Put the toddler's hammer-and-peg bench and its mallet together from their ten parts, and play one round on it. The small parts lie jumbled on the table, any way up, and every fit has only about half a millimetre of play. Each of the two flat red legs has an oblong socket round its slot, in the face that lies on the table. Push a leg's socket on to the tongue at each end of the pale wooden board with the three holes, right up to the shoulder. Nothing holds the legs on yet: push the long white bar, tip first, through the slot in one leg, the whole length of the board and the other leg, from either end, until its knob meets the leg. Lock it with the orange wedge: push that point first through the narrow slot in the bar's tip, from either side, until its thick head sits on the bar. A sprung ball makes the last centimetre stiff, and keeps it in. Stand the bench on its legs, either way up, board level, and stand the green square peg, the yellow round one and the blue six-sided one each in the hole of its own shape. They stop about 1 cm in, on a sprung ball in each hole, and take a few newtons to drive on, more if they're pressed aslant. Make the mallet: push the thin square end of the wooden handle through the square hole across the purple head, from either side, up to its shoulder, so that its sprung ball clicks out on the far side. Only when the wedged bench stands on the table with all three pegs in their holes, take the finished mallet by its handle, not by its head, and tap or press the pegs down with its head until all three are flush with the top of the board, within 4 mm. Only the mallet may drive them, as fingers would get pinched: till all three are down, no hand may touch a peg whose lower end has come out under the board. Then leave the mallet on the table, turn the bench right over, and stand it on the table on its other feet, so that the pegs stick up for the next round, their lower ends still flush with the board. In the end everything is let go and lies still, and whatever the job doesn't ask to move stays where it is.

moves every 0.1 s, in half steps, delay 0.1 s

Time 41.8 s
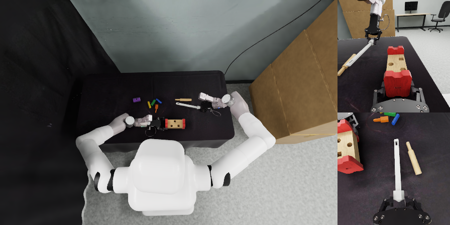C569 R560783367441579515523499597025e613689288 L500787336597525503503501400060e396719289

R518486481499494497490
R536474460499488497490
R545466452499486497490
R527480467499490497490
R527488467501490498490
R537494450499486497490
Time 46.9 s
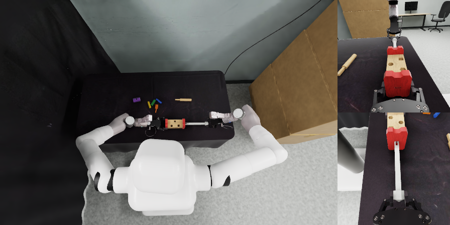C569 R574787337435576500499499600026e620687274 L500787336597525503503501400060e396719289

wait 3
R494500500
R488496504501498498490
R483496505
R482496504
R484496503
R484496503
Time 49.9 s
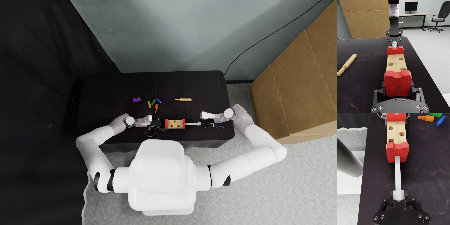C569 R558786337437577500498498600026e620687276 L500787336597525503503501400060e396719289

R443500499
R446500497
R448500496
R455500496
R463500497499500502490
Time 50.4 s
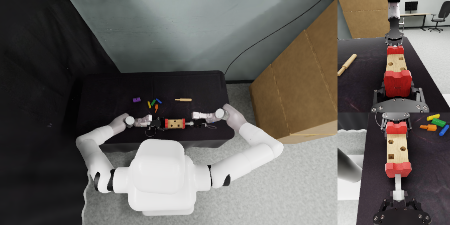C569 R545786336437577500498498600026e618688280 L500787336597525503503501400060e396719289

R478500496
R482502498
R479502499
R479502499
R484500498
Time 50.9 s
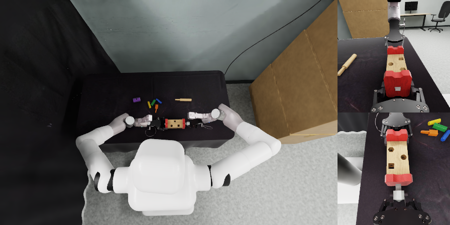C569 R539787336436577500498498600026e617689282 L500787336597525503503501400060e396719289

R486500497
R488500498
R485502499
R485502499
R490500498
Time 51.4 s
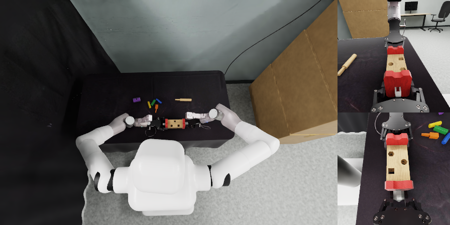C569 R536787336436577500498498600026e616689283 L500787336597525503503501400060e396719289

R494500498
R494500498
R496500499
R496500499
R494500498
R496500499
R496500499
R496500499
R496500499
R496500499
R496500499
R496500499
R496500499
R496500499
R496500499
L499502497500502500514
R498502499 L499502497500502500512
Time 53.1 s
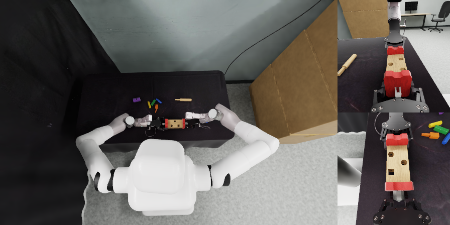C569 R536787336436577500498498600025e616690284 L500787336597525503502501400060e394718289

R498502499499500502514 L475482499497498501510
R504502499498500499513 L453458506497496503500
R506502502498500499511 L447456513499496504500
R526482499500500500500 L469464521497488508500
R546460496502500501500 L483472524491482514500
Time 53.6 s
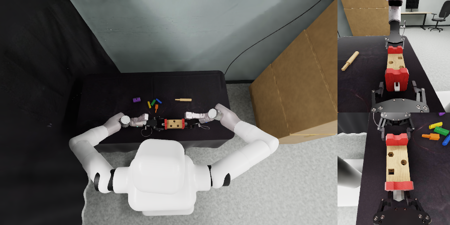C569 R536785336435576499497499600037e616689283 L492783336595531506507497400070e389713286

R550460497 L491474520491484512500
R528480499 L491474524491480514500
R511496500 L490478528487474519500
L490474528487472519460
L490474528488472517460
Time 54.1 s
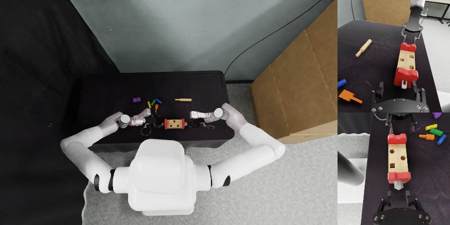C569 R542780335435576500498498600037e619687278 L489780342586548520529487405059e383706283

L492476529488472515460
L491478531490470516471
L491482531490470516482
L494482530490470516492
L494486530491468514500
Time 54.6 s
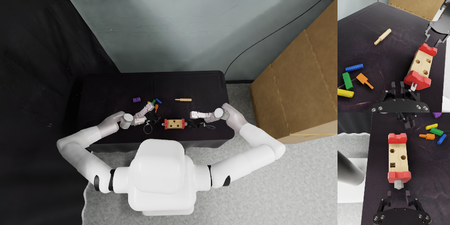C569 R542780335435576500498498600037e619687278 L485779349568564535557484420012e382704283

L499486527493468512500e511516506
L497490526493468512500e514522509
L500494523492468510500
L497496526494466511500
L497498526496466511500
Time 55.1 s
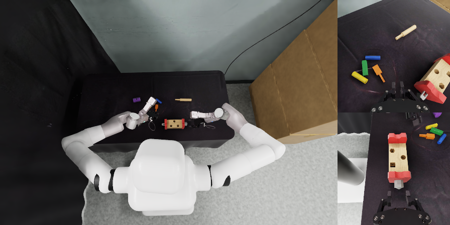C569 R543780335435576500498498600037e619687278 L482779356545575549581488443011e386708286

L499502525497466509500
L499504525497466508500
L497506525499466508500
L498506523500470506500
L503506516499478504500
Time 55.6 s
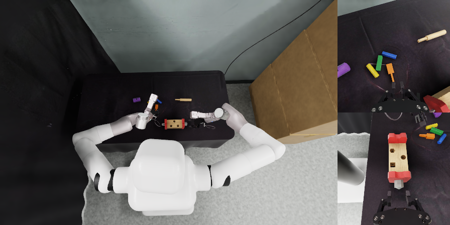C569 R543780335435576500498498600037e619687278 L480781361521579557595496470011e394713291

L501504515501482503500
L501504515501482503500
L499506515501482503500
L499504515501484503500
L500504513501486503500
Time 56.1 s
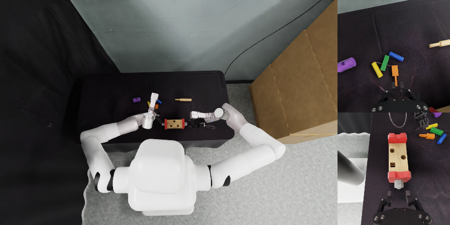C569 R543780335435576500498498600037e619687278 L478783364508580560599501485011e400717294

L501500509500492500500
L503498503
L501496504
L501496504
L501496504
L501496504
L501496503
L501496503
hold
L501522509
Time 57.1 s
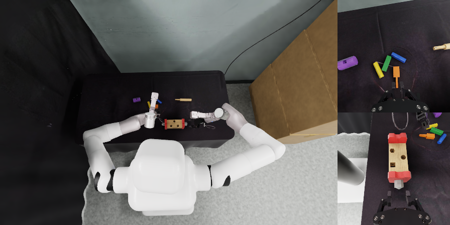C569 R543780335435576500498498600037e619687278 L479784365506580560599501489011e402719295

L500548513
L497558508
L499550504
L501534503
L500526500
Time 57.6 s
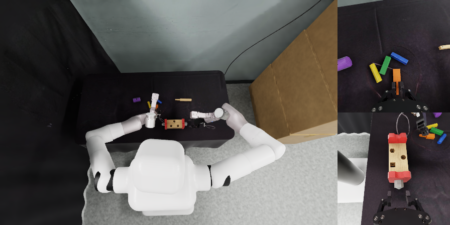C569 R543780335435576500498498600037e619687278 L479793368506580560599501489011e404721295

L500516500
L499510497
L499506497500500500489
L499504497500500500489
L499504497500500500495
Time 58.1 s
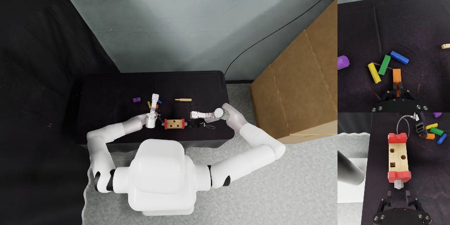C569 R543780335435576500498498600037e619687278 L479795368506580560599500489005e405721295

L499504497
L499504497
L499504497
L499488497
L499474497
L499444502
L500424506
L501446509
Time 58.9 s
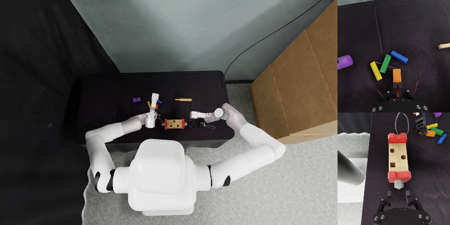C569 R543780335435576500498498600037e619687278 L479787367506580559599501489005e404720296

L501476509
L499496504
L499496504
L499496504
L499496504
L499496502
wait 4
R481476506499496502500 L500492494503510497496
R461454514499492502500 L500486487505518491496
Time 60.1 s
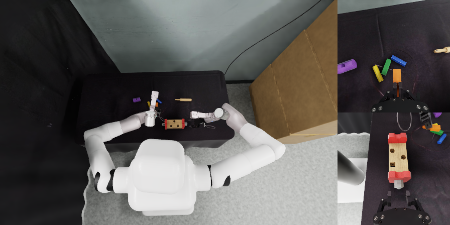C569 R542779335435576499497499600037e619686279 L480783368509579561599499486005e401718295

R446440519501488503500 L497486484508520490496
R464460512501490503500 L495492490504512495496
R463462514501490504500 L497494486504512495496
R454454515499490504500 L503488486507518492496
R443444522501488504500 L498488482507520492496
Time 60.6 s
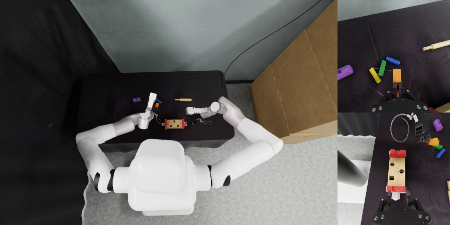C569 R532768339434575493488499599037e616685284 L480780365524574563595494471005e393714290

R463464514501490503500 L496492488504512495496
R463466514501490503500 L496492488506512494496
R453460517499488504500 L501488485510518491496
R441450523501486504500 L496488482507520492496
R462468516501492503500 L497494486504512495496
